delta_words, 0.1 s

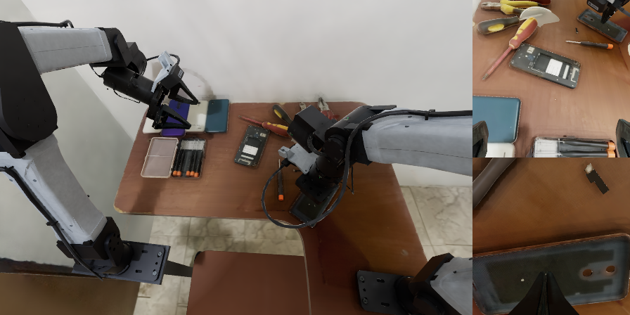R 157 508 200, -2 100 3, 74 -1 68, 2. L -144 406 382, 83 55 -13, -4 -17 -98, 97. Camera 542, -5 86 51, 100 6 0

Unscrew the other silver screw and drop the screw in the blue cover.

R right 6 down 15 near 7 tipnear 2 cw 1 tipright 2 close 1 L right 3 up 4 away 1 tipright 2 open 1
